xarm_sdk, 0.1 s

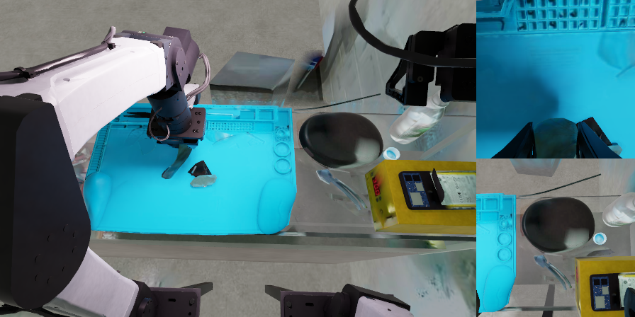R 275 -225 303, 46 1 -89, -1 -100 -2, 98. L 321 126 55, 1 1 -100, -2 -100 -1, 31. Camera 64 5 550, 41 1 -91, 3 -100 0
right.set_servo_cartesian([275.2, -225.1, 302.6, -178.6, -27.5, -1.4])
right.set_gripper_position(850)
left.set_servo_cartesian([321.3, 125.6, 55.2, -179.5, -0.7, -1.1])
left.set_gripper_position(269)

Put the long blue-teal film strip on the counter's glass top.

right.set_servo_cartesian([275.1, -225.0, 302.6, -178.6, -27.5, -1.4])
left.set_servo_cartesian([333.4, 166.0, 52.5, -179.5, 0.2, -0.1])
left.set_gripper_position(222)
